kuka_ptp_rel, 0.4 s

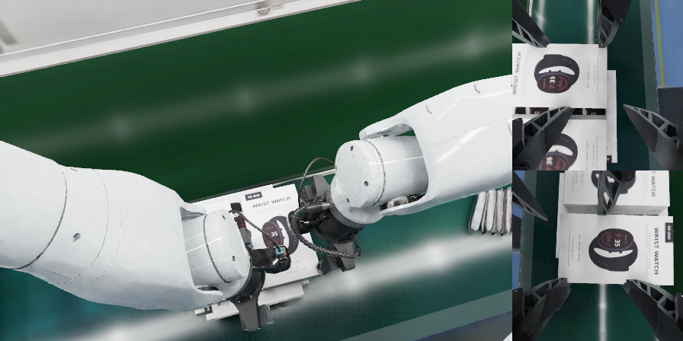R joints -145 48 116 -130 72 27 11, 265 -119 69, 0 25 -97, 100 -3 -1, 79. L joints 142 83 -123 -130 -105 13 5, 223 -11 71, -1 -29 -96, -100 2 1, 79. Camera 96 28 787, 40 -11 -91, -27 -96 0

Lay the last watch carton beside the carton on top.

R: PTP_REL {A1 0.00, A2 -1.29, A3 -2.62, A4 0.42, A5 -2.45, A6 -1.78, A7 0.06}
L: PTP_REL {A1 0.57, A2 -0.82, A3 2.84, A4 -0.71, A5 2.27, A6 -1.90, A7 0.26}
